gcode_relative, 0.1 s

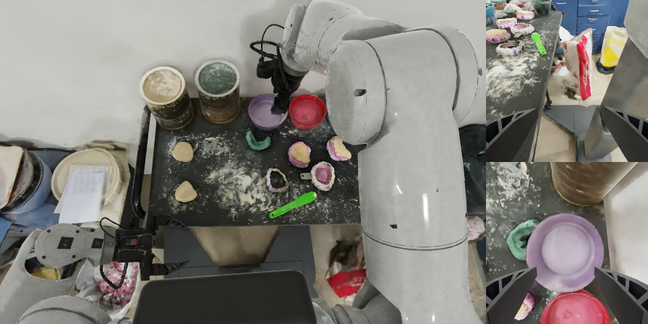R 520 -136 124, 3 17 -98, 98 -18 0, 67. L 151 127 79, 0 -82 -57, -100 0 0, 80. Camera 98 -14 784, 35 -2 -94, -6 -100 0

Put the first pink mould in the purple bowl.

M2
